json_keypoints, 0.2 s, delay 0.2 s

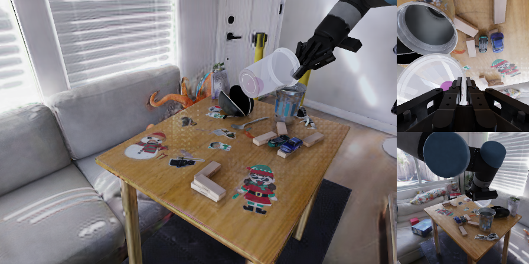R 511 -157 192, 37 52 -77, -83 56 -3, 7. Camera 336 594 431, 48 -71 -52, -83 -56 0
{"arm": {"points": [466.6, -218.5, 284.6, 522.6, -164.1, 192.5, 500.4, -149.1, 191.8]}}

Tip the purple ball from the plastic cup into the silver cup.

{"arm": {"points": [454.5, -244.8, 262.8, 515.3, -174.2, 186.5, 498.8, -162.8, 186.6]}}
